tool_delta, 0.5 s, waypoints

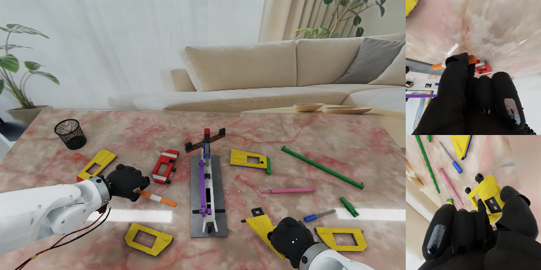R 240 625 184, 15 99 -4, 26 -8 -96, 40, tips -8 -129 194, 4 -175 190, -26 -133 97, -14 -131 88, 7 -125 77. L -190 640 347, 25 97 0, 27 -7 96, 12, tips -35 139 189, -31 145 181, -41 124 94, -31 126 85, -12 122 85. Camera 689, 1 73 68, 100 -1 0

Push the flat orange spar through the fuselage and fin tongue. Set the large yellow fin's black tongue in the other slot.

R515524426477449525487t500500500i500500500r500500500 L424492467496488460488t499499500i500500500r500500500
